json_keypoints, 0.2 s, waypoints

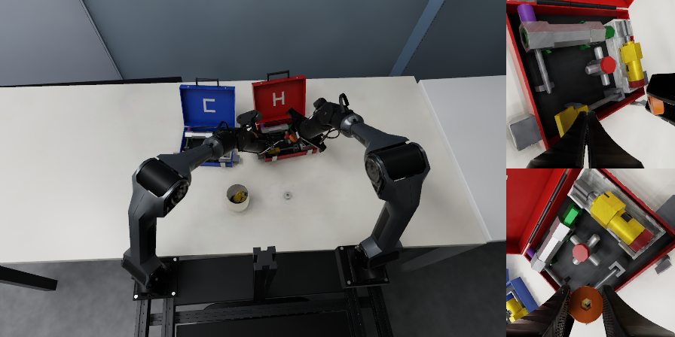R 397 -144 95, 31 32 -89, -62 -64 -45, 29. L 383 -66 69, 33 -59 -73, -14 -80 58, 0. Camera -153 26 922, 47 -3 -88, -5 -100 0
{"right": {"points": [359.5, -182.7, 202.3, 412.1, -128.6, 105.9, 381.6, -159.9, 84.0]}, "left": {"points": [342.6, 5.0, 157.2, 381.2, -74.2, 75.2, 384.1, -58.2, 63.5]}}

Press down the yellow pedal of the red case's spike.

{"right": {"points": [359.4, -182.7, 202.5, 408.1, -132.3, 103.5, 385.6, -155.6, 87.2]}, "left": {"points": [342.1, 12.6, 132.1, 379.8, -66.2, 49.2, 382.4, -50.2, 37.5]}}
